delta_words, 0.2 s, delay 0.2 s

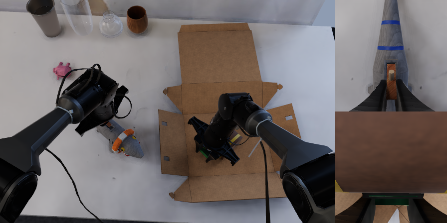R 119 813 268, -20 96 -19, 68 -1 -73, 32. L -160 750 344, -12 99 12, 66 -1 76, 8. Camera 857, 2 90 44, 100 -2 0

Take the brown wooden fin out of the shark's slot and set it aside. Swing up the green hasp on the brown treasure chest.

R left 1 near 1 tipaway 0 open 14 L left 12 up 5 cw 3 close 7
